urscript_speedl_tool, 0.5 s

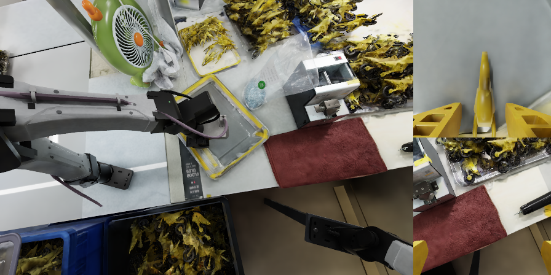R 479 237 93, 12 88 45, 97 -1 -23, 94. L -40 524 145, 30 95 0, 2 0 -100, 35. Camera 540, -7 96 26, 100 7 0

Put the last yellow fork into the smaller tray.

speedl(in_tool([0.000, 0.000, 0.000, 0.00, 0.00, 0.00]), a=5) # right
rq_move(0) # right
speedl(in_tool([0.025, -0.005, -0.039, 0.04, 0.11, 0.00]), a=5) # left
rq_move(255) # left
